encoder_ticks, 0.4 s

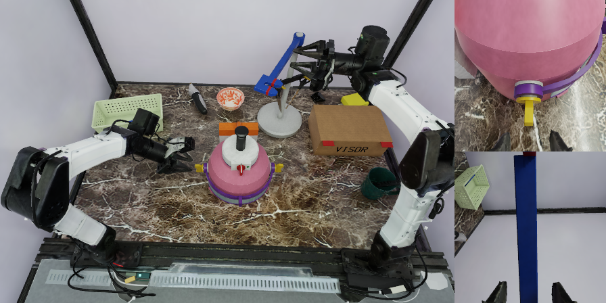R joints 16 109 100 5 -67 -92, 453 -135 378, 18 98 -2, 5 2 100, 40. L joints -20 85 50 -29 45 56, 256 174 117, 4 -77 -63, -100 -5 1, 33. Camera -198 36 863, 56 2 -83, 4 -100 0
2233,3292,3185,2108,1287,1004,40,1818,3021,2621,1716,2559,2682,33

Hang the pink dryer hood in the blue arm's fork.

2231,3268,3162,2107,1266,990,40,1818,3021,2621,1716,2559,2682,34
